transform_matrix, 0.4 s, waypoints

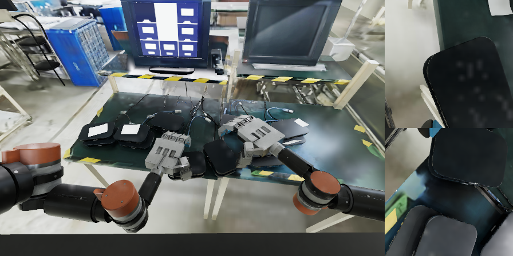R 509 -175 122, 0 0 -100, -100 3 0, 124, tips -101 -39 148, -153 -186 136, -123 -202 135, -95 -221 132. L 480 48 74, 1 0 -100, 97 25 1, 123, tips -104 42 146, -146 188 137, -114 202 137, -84 215 135. Base. Head 0 47. Camera 129 -1 679, 68 1 -73, 0 -100 -1
right matrix: -0.028 -1.000 0.004 0.509 -1.000 0.028 0.000 -0.175 0.000 -0.004 -1.000 0.122; gripper: 0.124; thumb: -0.101 -0.039 0.148; index: -0.153 -0.186 0.136; middle: -0.123 -0.202 0.135; ring: -0.095 -0.221 0.132
left matrix: -0.252 0.968 0.007 0.480 0.968 0.252 0.003 0.048 0.001 0.007 -1.000 0.074; gripper: 0.123; thumb: -0.104 0.042 0.146; index: -0.146 0.188 0.137; middle: -0.114 0.202 0.137; ring: -0.084 0.215 0.135
base: 0.000 0.000 0.000
head: 0.001 0.820

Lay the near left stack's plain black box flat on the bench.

right matrix: -0.029 -1.000 0.005 0.509 -1.000 0.029 0.000 -0.175 0.000 -0.005 -1.000 0.122; gripper: 0.126; middle: -0.122 -0.201 0.135
left matrix: -0.256 0.967 0.001 0.478 0.967 0.256 0.003 0.050 0.003 0.002 -1.000 0.054; gripper: 0.125; index: -0.145 0.187 0.137; middle: -0.114 0.201 0.137; ring: -0.083 0.215 0.136
